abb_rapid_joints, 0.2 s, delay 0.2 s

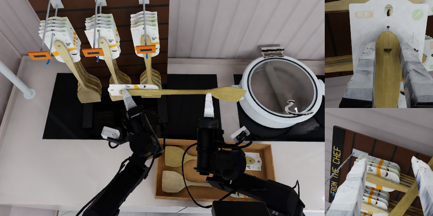R joints 65 125 -111 -60 -61 38, 380 39 437, 97 -6 22, 20 -21 -96, 50. L joints -30 88 -63 -45 57 -73, 402 283 406, 87 48 10, -5 -11 99, 25. Camera 72 161 1042, 42 2 -91, 3 -100 0
T_ROB_R: MoveAbsJ [64.8,125.3,-111.2,-59.8,-61.0,37.6], vmax, fine, tool0;
T_ROB_R: g_MoveTo 49.7;
T_ROB_L: MoveAbsJ [-29.7,87.6,-62.5,-45.3,56.6,-72.7], vmax, fine, tool0;
T_ROB_L: g_MoveTo 24.6;

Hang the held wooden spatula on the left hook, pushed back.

T_ROB_R: MoveAbsJ [56.0,108.4,-101.8,-24.6,-32.1,29.3], vmax, fine, tool0;
T_ROB_R: g_MoveTo 90.8;
T_ROB_L: MoveAbsJ [-4.1,81.4,-59.9,-38.3,42.2,-60.0], vmax, fine, tool0;
T_ROB_L: g_MoveTo 0.0;
